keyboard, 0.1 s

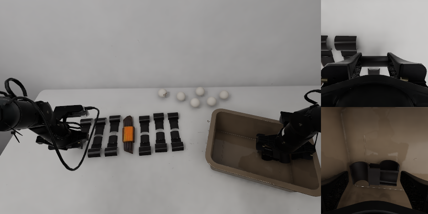R 370 551 280, 15 98 14, -95 11 30, 94. L -299 529 299, -2 98 20, -100 0 -8, 42. Camera 586, -1 75 66, 100 2 0

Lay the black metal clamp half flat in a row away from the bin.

R> x1 L> a1 r7 w5 i1 x4
